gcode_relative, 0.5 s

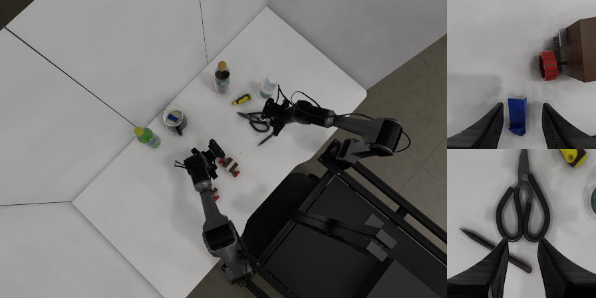R 300 -203 86, 30 13 -95, 38 -92 0, 29. L 368 93 25, -5 -16 -99, -99 14 2, 40. Camera 245 132 1233, 10 -10 -99, -73 -69 0

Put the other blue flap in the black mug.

T1 G91 G1 X0.0 Y0.0 Z0.0 A0.0 B0.0 C0.0 S27.9
T2 G91 G1 X-0.8 Y-1.1 Z-12.1 A0.1 B0.6 C-0.4 S40.4
